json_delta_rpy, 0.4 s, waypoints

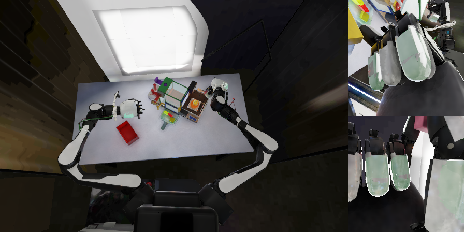R 535 -194 198, 37 68 -64, -88 48 0, 12, tips 45 96 71, 49 57 75, 24 79 11, 36 79 -5, 51 78 -21. L 421 243 202, 17 -24 -95, 10 -96 26, 18, tips 20 -97 67, 22 -50 69, 16 -78 7, 32 -76 -5, 50 -74 -17. Camera 6 18 1191, 35 0 -94, 1 -100 1

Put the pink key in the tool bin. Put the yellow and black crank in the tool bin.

{"right": {"position": {"x": 0.1, "y": -0.2, "z": 0.0}, "grip": 0.00, "thumb": {"thumb_x": 0.0, "thumb_y": 0.1, "thumb_z": 0.0}}, "left": {"position": {"x": -68.9, "y": 65.9, "z": -65.0}, "rotation": {"roll": 5.2, "pitch": 24.0, "yaw": 13.6}, "grip": 0.00, "thumb": {"thumb_x": -0.1, "thumb_y": -0.7, "thumb_z": 0.2}, "index": {"index_x": 0.0, "index_y": 0.1, "index_z": 0.0}, "middle": {"middle_x": 0.0, "middle_y": 0.0, "middle_z": 0.1}, "ring": {"ring_x": 0.0, "ring_y": 0.0, "ring_z": 0.1}, "little": {"little_x": -0.1, "little_y": 0.0, "little_z": -0.1}}}
